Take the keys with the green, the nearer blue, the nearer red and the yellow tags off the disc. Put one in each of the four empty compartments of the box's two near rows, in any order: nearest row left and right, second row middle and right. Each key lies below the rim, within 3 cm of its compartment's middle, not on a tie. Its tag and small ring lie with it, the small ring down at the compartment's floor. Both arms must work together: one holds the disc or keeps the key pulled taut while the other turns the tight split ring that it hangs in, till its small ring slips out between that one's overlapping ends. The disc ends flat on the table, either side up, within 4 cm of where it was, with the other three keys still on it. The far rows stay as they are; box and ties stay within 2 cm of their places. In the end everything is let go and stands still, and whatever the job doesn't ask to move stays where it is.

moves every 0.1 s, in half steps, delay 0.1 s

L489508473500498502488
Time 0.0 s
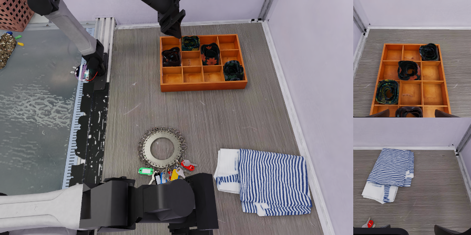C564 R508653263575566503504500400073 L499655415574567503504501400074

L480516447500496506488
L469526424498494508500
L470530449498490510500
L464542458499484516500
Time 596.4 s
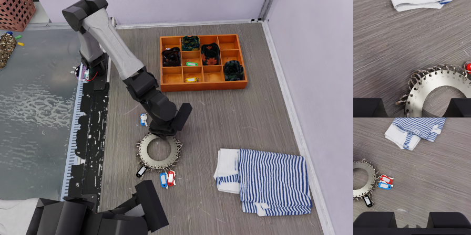C564 R473664259551583522540501408012 L486704334542586470458490410026

L498514508506500502490
L498514508
L498514508
L498514508
L498514508
L498514508
L498514508
L498514508
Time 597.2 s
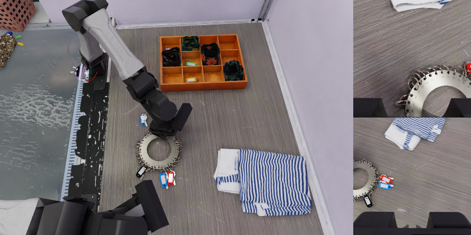C564 R473664259551583522540501408012 L486704333542586470457490410026

L498512508
L498512508
L498512508
L498512508
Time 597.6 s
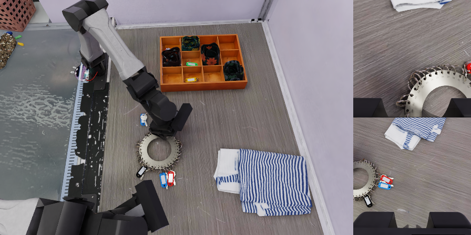C564 R473664259551583522540501408012 L486705333542586471457490410026

L498512508
L498512508
L498506504504498504523
L498500502504498504523
L498500502504498504522
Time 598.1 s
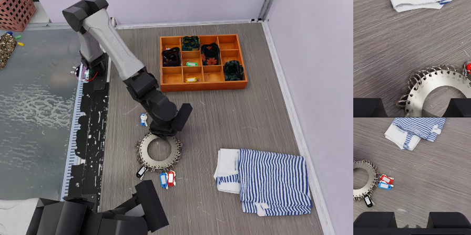C564 R473664259551583522540501408012 L486705334542586471457490410037

L498492500
L500500500500500500500
hold
hold
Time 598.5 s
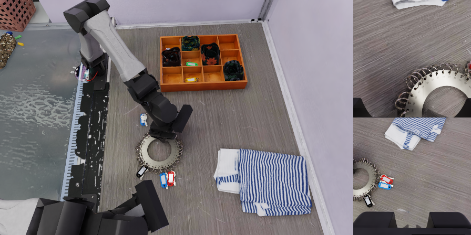C564 R473664259551583522540501408012 L486706334541586472458491410049

hold
L498478500
L496458502
L494438502
L494418500
L490416504502512498500
L482422507506524500500
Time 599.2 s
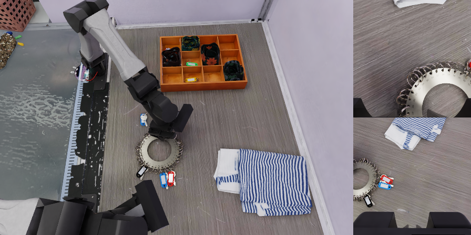C564 R473664259551583522540501408012 L485703334539588474457492410049

L473438515510534502500
L465454518514542507500
L461462520516546509500
L461460518516550509500
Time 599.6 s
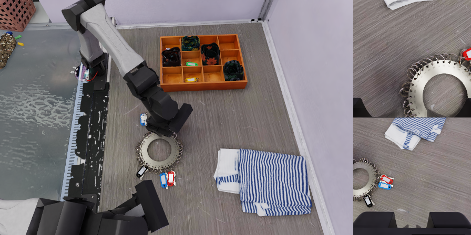C564 R473664259551583522540501408012 L484699337536590475448498415049

L463460514514550509500
L463464514514552509500
L461468516516552511500
L461470516518552511500
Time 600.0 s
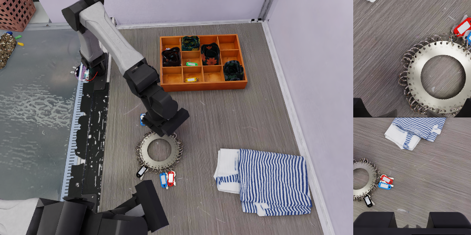C564 R473664259551583522540501408012 L480697341525594478428503430049

L459474516518552511500
L457480516517552513500
L455484518519552515500
L457484518519550515500
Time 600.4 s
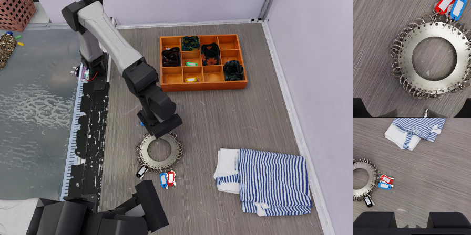C564 R473664259551583522540501408012 L476695344516597483414505449049

L459482518519550513500
L459482518519550513500
L469482511512538509500
L473482511510534508500
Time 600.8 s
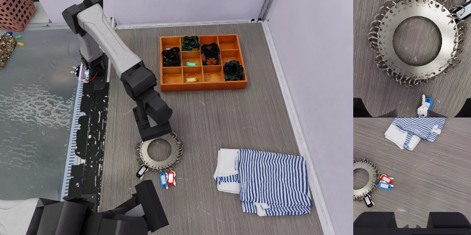C564 R473664259551583522540501408012 L472695347508599490405505468049

L476480509510532508500
L476482509510532508500
L476482507510532506500
L476482507510530506500
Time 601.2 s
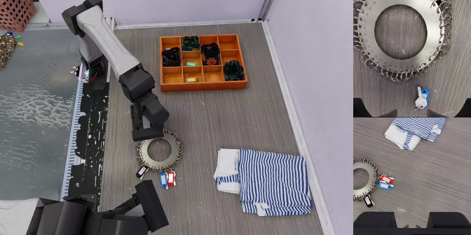C564 R473664259551583522540501408012 L469695350502600497401502486049

L478482507510530506500
L480482505508526506500
L488482501504518504500
L492482498500510500500
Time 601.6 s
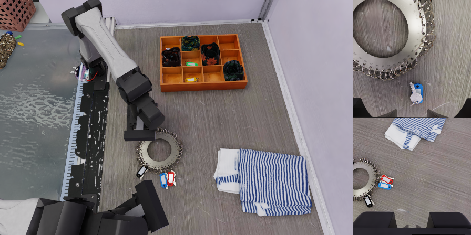C564 R473664259551583522540501408012 L467695351499600502400499498049

L496482496
L496482494
L496482494
L496482494
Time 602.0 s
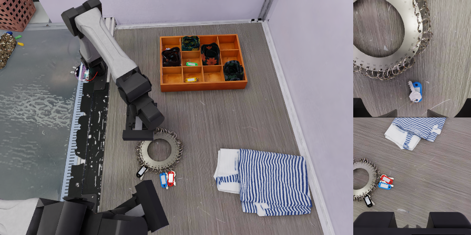C564 R473664259551583522540501408012 L466695352498600503400498501049

L496482494
L496482494
L500484496
L500486498
L500488498
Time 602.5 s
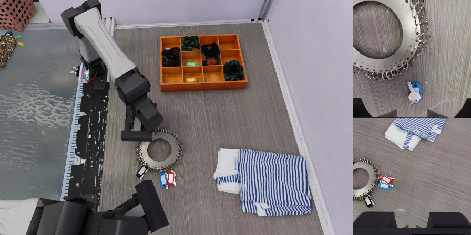C564 R473664259551583522540501408012 L466694351498600503400498502049

L502488498
L502488498
L502488498
L502488498
L502488498
L502488498
L500488498
L500490498
L500496500
hold
